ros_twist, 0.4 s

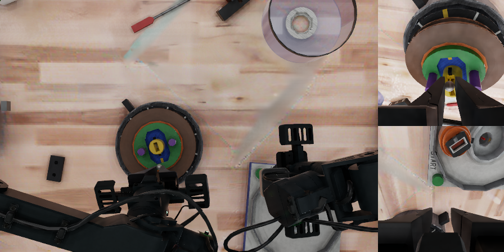R -89 -153 130, -10 32 -94, -99 -5 9, 21. L -75 57 136, 41 -7 -91, -8 99 -11, 9. Camera 4 6 856, 0 0 -100, 1 -100 0

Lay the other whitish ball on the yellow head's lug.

right_twist: {linear: {x: 0.000, y: 0.000, z: 0.000}, angular: {x: 0.00, y: 0.00, z: 0.00}}
right_gripper: {position: 0.020}
left_twist: {linear: {x: 0.028, y: 0.007, z: -0.046}, angular: {x: 0.00, y: -0.04, z: 0.03}}
left_gripper: {position: 0.004}
